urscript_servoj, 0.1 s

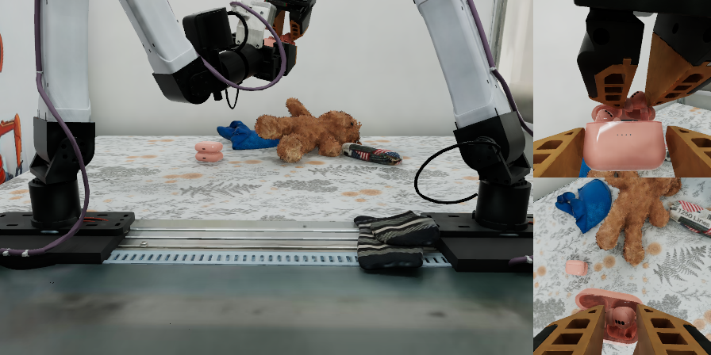R joints 48 115 131 -81 23 62, 349 -18 285, 53 2 -85, -29 -93 -21, 22. L joints -49 96 34 77 -17 16, 332 9 258, 85 -48 22, -45 -87 -17, 60. Camera -617 -5 263, 96 3 -27, 3 -100 0
servoj([0.8381, 2.0133, 2.2850, -1.4193, 0.3947, 1.0887]) # right
rq_move(195) # right
servoj([-0.8616, 1.6824, 0.5888, 1.3385, -0.3048, 0.2754]) # left
rq_move(90) # left

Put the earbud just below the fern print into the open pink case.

servoj([0.8563, 1.9796, 2.2242, -1.3998, 0.3909, 1.1167]) # right
rq_move(211) # right
servoj([-0.8584, 1.6805, 0.5894, 1.3401, -0.2985, 0.2732]) # left
rq_move(117) # left
